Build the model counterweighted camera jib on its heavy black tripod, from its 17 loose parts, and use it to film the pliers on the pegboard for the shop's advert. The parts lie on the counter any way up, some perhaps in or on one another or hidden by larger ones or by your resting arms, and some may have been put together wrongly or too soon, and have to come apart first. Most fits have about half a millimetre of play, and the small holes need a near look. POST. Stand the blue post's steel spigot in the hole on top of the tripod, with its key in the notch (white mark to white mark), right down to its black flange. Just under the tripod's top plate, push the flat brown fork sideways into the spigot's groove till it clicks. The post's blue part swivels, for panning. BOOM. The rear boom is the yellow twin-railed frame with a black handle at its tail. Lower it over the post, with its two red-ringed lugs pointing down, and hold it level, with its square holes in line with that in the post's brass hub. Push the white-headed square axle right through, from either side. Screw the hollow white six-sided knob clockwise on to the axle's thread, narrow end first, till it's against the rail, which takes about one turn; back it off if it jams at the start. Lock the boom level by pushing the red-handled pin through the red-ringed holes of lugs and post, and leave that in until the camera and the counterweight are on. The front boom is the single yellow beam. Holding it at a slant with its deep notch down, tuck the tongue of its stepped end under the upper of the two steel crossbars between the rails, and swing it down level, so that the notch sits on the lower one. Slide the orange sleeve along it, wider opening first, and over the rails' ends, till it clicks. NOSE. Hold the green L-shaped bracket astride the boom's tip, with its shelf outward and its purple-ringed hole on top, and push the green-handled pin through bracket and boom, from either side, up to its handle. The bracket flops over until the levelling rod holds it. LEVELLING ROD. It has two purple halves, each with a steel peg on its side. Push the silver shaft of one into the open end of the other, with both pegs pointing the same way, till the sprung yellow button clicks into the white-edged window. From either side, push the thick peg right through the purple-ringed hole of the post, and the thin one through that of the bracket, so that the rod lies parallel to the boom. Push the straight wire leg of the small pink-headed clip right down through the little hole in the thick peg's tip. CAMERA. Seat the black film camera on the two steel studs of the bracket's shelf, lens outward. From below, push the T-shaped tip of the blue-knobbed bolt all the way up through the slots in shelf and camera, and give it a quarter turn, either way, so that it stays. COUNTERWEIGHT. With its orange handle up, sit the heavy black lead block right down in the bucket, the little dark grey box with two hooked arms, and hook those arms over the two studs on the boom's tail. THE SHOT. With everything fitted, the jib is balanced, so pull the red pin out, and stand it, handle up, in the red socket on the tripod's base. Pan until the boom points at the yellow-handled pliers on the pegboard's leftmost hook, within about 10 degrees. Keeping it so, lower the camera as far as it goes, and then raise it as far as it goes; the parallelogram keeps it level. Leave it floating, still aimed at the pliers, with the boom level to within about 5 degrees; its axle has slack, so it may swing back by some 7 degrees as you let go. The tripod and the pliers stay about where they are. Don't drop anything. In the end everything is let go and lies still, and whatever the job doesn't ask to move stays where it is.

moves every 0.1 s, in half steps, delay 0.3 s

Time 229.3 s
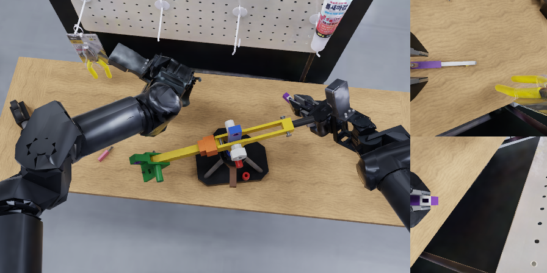C569 R558744372444550566577503564013e596677259 L460740370463591516538499592026e434661297

L502504496
L500504498
L500504498
L474500485501516494500
L451498471502530486500
L426488470502532486495
L430478469505532487495
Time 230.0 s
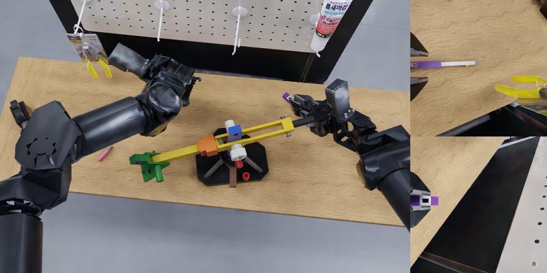C569 R558744372444550566577503564013e596677259 L460740370465592518541498591026e431660296

L455484479503520492500e414494467
L451472477508520495500e413490457
L444458466513530495500
L423446460518532498500
